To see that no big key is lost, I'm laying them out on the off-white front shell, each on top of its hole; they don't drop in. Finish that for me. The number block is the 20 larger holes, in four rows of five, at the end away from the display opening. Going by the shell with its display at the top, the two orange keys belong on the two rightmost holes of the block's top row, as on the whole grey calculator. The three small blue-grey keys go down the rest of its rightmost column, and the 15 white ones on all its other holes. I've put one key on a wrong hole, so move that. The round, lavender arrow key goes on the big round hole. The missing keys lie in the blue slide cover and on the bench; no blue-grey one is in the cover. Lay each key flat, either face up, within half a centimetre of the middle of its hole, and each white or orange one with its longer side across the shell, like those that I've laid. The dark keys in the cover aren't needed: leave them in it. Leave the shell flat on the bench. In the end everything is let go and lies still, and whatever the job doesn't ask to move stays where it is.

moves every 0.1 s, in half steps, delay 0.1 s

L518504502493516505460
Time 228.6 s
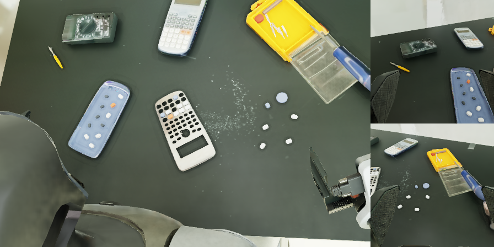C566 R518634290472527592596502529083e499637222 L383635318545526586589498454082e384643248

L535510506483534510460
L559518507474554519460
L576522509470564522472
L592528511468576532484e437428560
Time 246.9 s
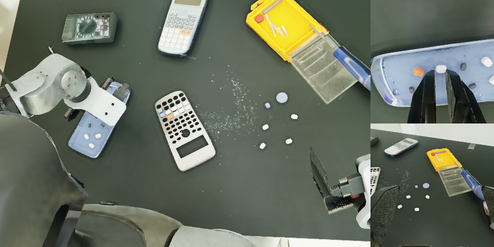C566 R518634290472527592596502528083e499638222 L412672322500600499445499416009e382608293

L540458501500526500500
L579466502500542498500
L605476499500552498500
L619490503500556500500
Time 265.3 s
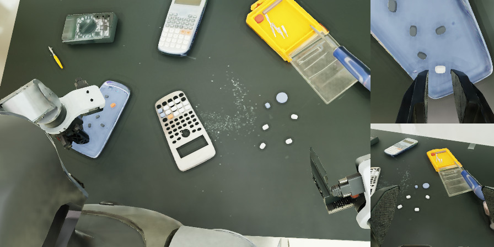C566 R518634290472527592596502528083e499638222 L401672312498600498551499414022e377615287

hold
hold
L500500498500500500484
L500500498500500500484
L500500498500500500493
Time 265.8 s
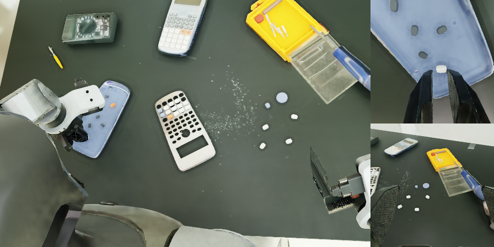C566 R518634290472527592596502528083e499638222 L401672312498600498551499414009e377615287

hold
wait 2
L500492500
L500482500
L519472506498522500500
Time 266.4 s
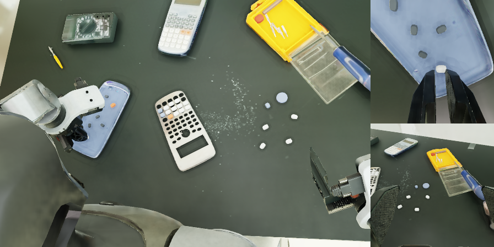C566 R518634290472527592596502528083e499638222 L400671312498600499551500414009e377613288

L537468509498544500500
L568476516498572502500
L586490512495586505500
L607500519495602507500
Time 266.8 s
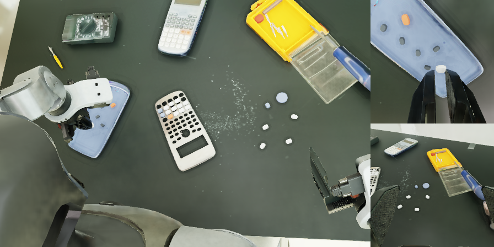C566 R518634290472527592596502528083e499638222 L412664316499600501517502401009e383607293

L614504526497608506500
L621510531499614506500
L618508538501612506500
L612510539503608506500
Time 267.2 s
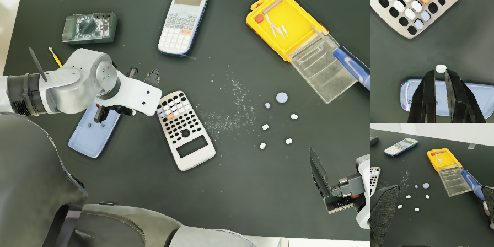C566 R518634290472527592596502528083e499638222 L432665320498600501458500409009e396604301

L608510539503604506500
L579514537504584503500
L560516533504570503500
L529514521502540502500
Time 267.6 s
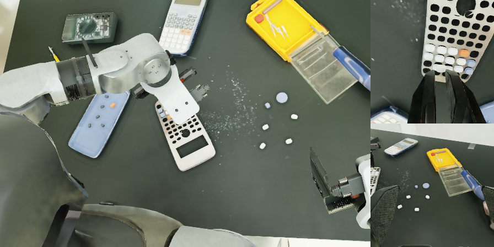C566 R518634290472527592596502528083e499638222 L452668325498600503412500452009e413606304

L508514513502518502500
L495506509
L499502504
L500498504
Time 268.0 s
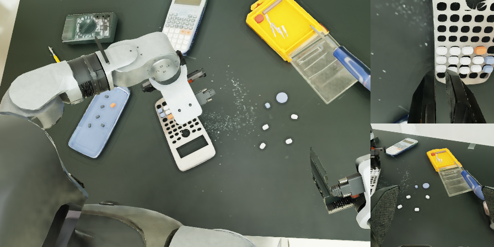C566 R518634290472527592596502528083e499638222 L453670326498600503409499459009e416608303

hold
hold
hold
hold
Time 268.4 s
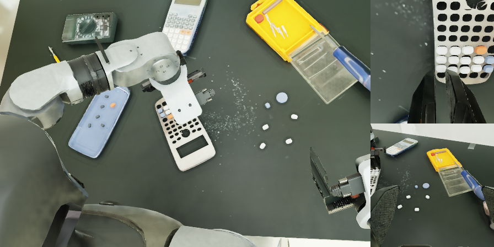C566 R518634290472527592596502528083e499638222 L453671326498600503409499459009e416608303

L502498502
hold
hold
hold
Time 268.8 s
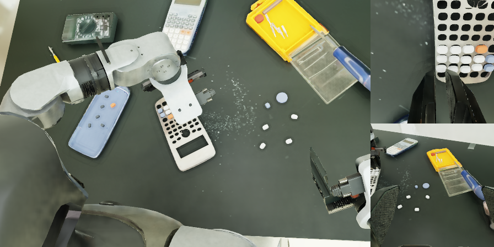C566 R518634290472527592596502528083e499638222 L453670327498600504409499460009e417608303

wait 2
L500498500500500500507
L500500500500500500507
L500500500500500500505
hold
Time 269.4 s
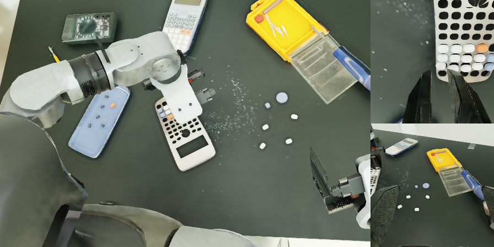C566 R518634290472527592596502528083e499638222 L453670327498600504408499460015e417607303

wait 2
L500494500
L500486500
L474476501498496500507
L448472500496494499507
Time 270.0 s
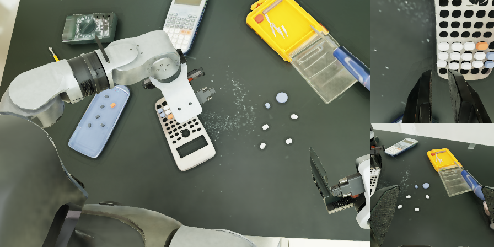C566 R518634290472527592596502528083e499638222 L452668327497600504408499460018e413606303

L405478500496490497500
L385486496496492497500
L370498494494492497500
L370510492494496497500
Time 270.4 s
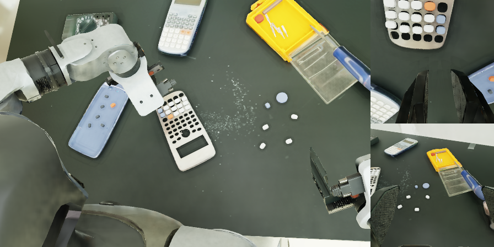C566 R518634290472527592596502528083e499638222 L434665329498600502412499452022e400603302

L398524490494498497500
L417532496496498497500
L459534497
L480528498
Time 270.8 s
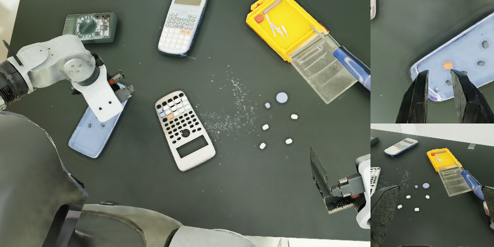C566 R518634290472527592596502528083e499638222 L415670328499600499414499449022e389603298

L498520498
L498514498
L498508498
L498506498
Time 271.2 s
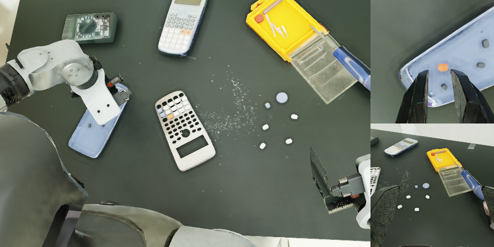C566 R518634290472527592596502528083e499638222 L415672328500600499414500450022e388604298

L498504498
L498504496
L498504496
L500502498
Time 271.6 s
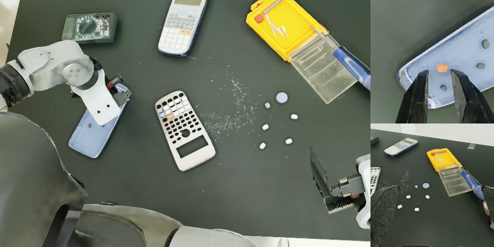C566 R518634290472527592596502528083e499638222 L415672328500600499414499450022e388605298

hold
hold
L500500500500500500485
L500500500500500500485
L500500500500500500492
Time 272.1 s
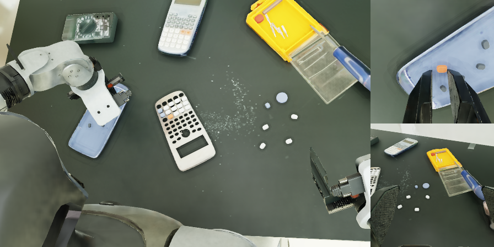C566 R518634290472527592596502528083e499638222 L415672328500600499414499450012e388605298

hold
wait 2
L500492500
L500482500
L517468494500502500500
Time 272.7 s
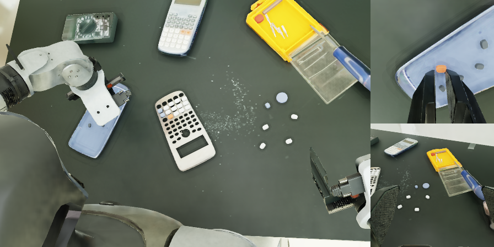C566 R518634290472527592596502528083e499638222 L414672328500600499414499450009e388604298

L537458489500504500500
L573464475500508498500
L596474464500508500500
L613490456500510498500
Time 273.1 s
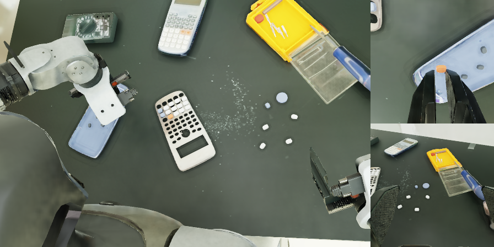C566 R518634290472527592596502528083e499638222 L424666324499600499411499454009e391602299

L610498458502508500500
L591510467500508498500
L571518475502506498500
L537516491
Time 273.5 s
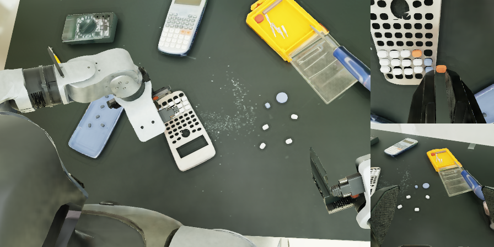C566 R518634290472527592596502528083e499638222 L441668316499600498408499460009e400604303

L514514500
L501506506
L502504502
hold
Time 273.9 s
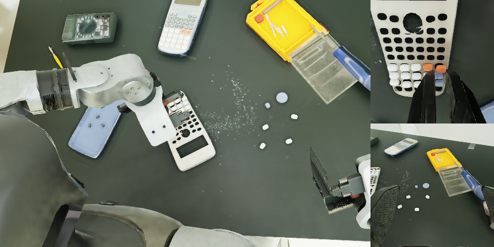C566 R518634290472527592596502528083e499638222 L443670316500600498409499460009e402606303

hold
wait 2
L500500502500500500507
L500498502500500500507
L500500500500500500505
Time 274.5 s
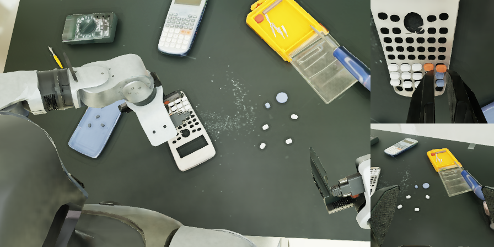C566 R518634290472527592596502528083e499638222 L443670316500600499409499459015e403606303

hold
hold
hold
R492504503494482497460 L500492500
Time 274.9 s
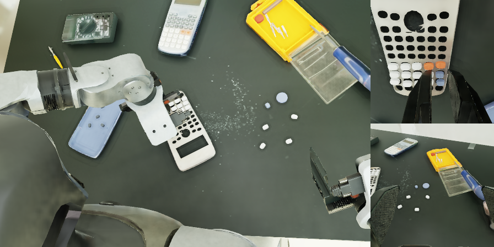C566 R518634290472527592596502528083e501637222 L443670316500600499409499459015e402606303

R487508508485466494460 L500486500
R481516512477448491460 L487464496500500500540
R475522513474438489473 L475446493500500500540
R471528514471426481486e581434538 L443438481498500498540
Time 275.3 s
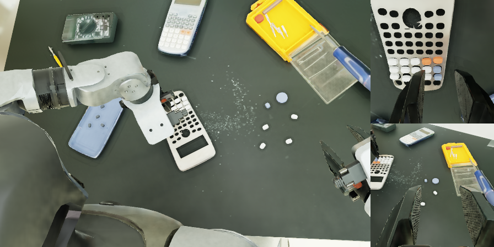C566 R515635292454537581587500550032e508632225 L441667317499600500409499459039e400604302

R469532514471420477500e579426553 L419440468498502498531
R466532516474410469500 L395450463498502498519
R464536517476406469500 L399460452498508498507
R466542516481400458500 L414472458498508498500
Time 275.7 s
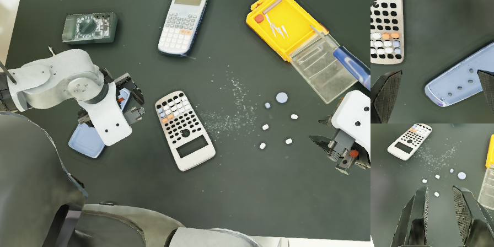C566 R509639296430558541550499587023e522620236 L425657313499600500410499456079e385597295

R467548512482396456500 L431480466498510498500
R467550514492394455500 L463492480498508498500
R472560505496392450500 L485498490
R477574497500392450500 L499502494
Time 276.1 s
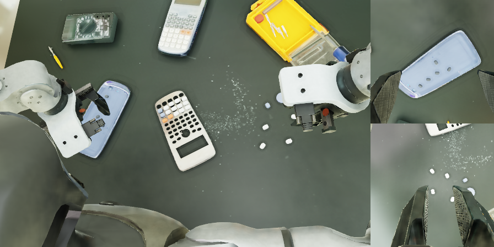C566 R499644303443581491476494597023e525605260 L413653309500600499409500458079e375593285

R486570502509392446500 L500502496
R487564510522392453500 L500502496
R488554520535390459500 L500502496
R487544528547392470500
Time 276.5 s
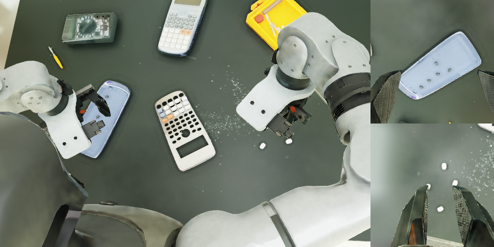C566 R495655303476593473425500566023e521605273 L413653308500600499409500459079e375593285

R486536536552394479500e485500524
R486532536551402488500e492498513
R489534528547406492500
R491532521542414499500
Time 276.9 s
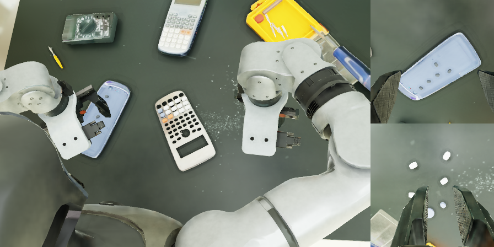C566 R492665306498600494400499503023e518608276 L413653308500600499409499459079e375594285

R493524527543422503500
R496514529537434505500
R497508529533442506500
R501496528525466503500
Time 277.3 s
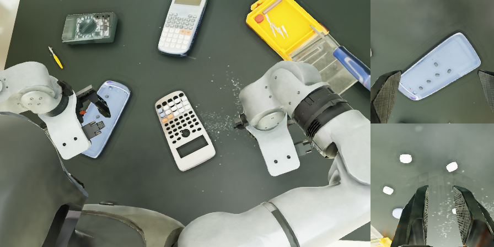C566 R490671306491599510408496462023e519612273 L413653308500600499409499459080e375594285

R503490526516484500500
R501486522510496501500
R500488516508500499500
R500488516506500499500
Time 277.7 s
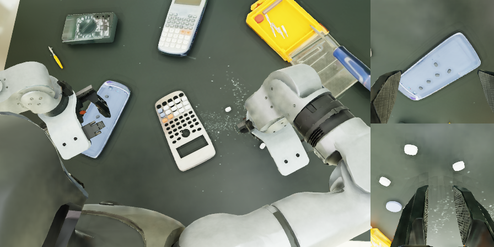C566 R491671307490599514411498455023e520613272 L413653308500600499409499459080e375594285

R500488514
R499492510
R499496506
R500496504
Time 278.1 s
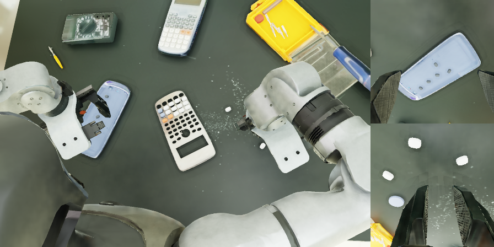C566 R491670308491598516411499455023e520613272 L413653308500600499409499459080e375594285

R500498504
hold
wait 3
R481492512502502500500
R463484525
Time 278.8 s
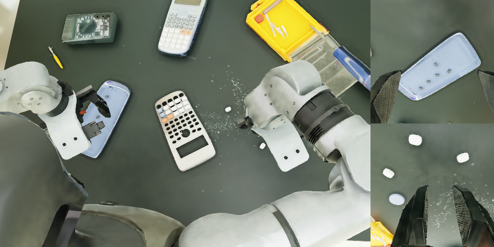C566 R491669309491598517411500455023e519613273 L413653308500600499409499459080e375594285

R434490536500504504500
R423502544498506502500
R432518539498508500500
R450526532500508500500
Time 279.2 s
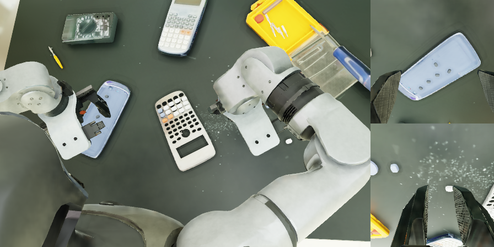C566 R477668318489598519410499456023e512615281 L413653308500600499409499459080e375594285

R476530517500506500500
R496526513
R503518506
R500514500
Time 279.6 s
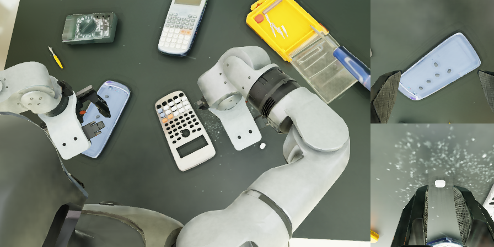C566 R474672320490598519409499458023e508617284 L413653308500600499409499459080e375594285

R500508500
R500504498
hold
hold
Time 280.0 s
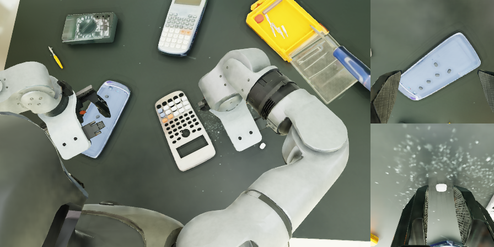C566 R474673320490598519409499458023e508618284 L413653308500600499409499459080e375594285

R498502498500500500484
R498502498500500500484
R498502498498500500493
hold
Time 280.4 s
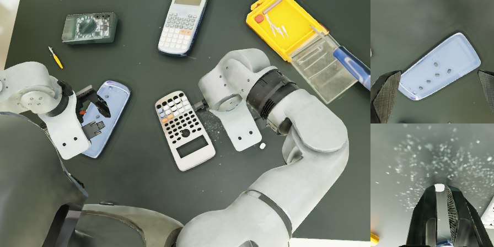C566 R474673320491598520409500459009e508618284 L413653308500600499409499459080e375594285

hold
hold
R498492498
R500484498
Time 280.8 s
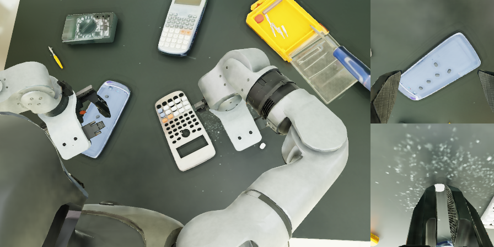C566 R474673320491598519409499459009e507617285 L413653308500600499409499459080e375594285

R479466509
R459450523
R420460536
R399478545
